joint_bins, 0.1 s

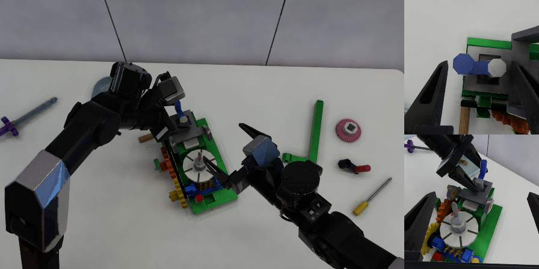R joints 43 88 -55 -23 2 0, 319 -36 234, 69 68 -24, 70 -71 0, 96. L joints -26 121 -110 38 -22 29, 425 67 132, 34 -63 -70, -88 -48 0, 67. Camera 71 4 894, 38 1 -93, 3 -100 0

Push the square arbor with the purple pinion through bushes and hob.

128 128 128 128 128 128 254 129 125 129 130 127 129 177
